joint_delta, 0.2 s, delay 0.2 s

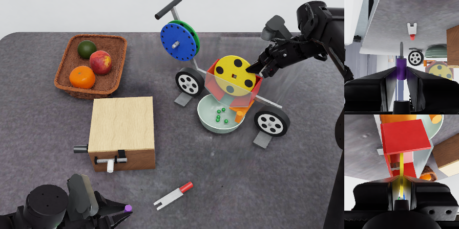R joints -3 117 111 -62 -39 -46, 472 -210 193, 28 63 -72, -81 56 17, 5. L joints -55 28 5 -4 6 4, 124 90 107, 39 -80 -46, 90 44 -1, 14. Camera -138 0 753, 63 -1 -78, 0 -100 1

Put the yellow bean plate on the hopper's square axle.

R491530541481497489495 L500500500500500500486
